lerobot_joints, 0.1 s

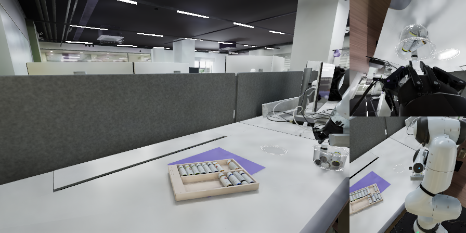R joints -61 26 10 -135 -162 156 162, 348 -410 97, 37 -56 -74, 81 59 -4, 32. Camera 146 504 383, 80 -55 -23, -57 -82 -3
{"j1.pos": -61.0, "j2.pos": 26.4, "j3.pos": 9.7, "j4.pos": -135.0, "j5.pos": -162.0, "j6.pos": 156.4, "j7.pos": 161.9, "grip.pos": 36}

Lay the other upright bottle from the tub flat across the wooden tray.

{"j1.pos": -67.4, "j2.pos": 29.1, "j3.pos": 14.7, "j4.pos": -133.5, "j5.pos": -161.1, "j6.pos": 155.1, "j7.pos": 157.5, "grip.pos": 37}
